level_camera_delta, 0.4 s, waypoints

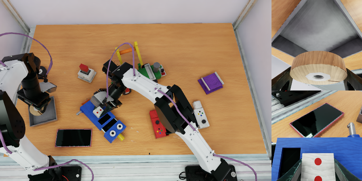R -151 797 249, -63 50 -60, -71 -6 70, 36. L -411 785 264, -19 93 -33, 88 0 -48, 63. Camera 863, 1 92 40, 100 -1 0

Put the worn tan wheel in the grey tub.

R500500500500500500485 L500536500501499498486
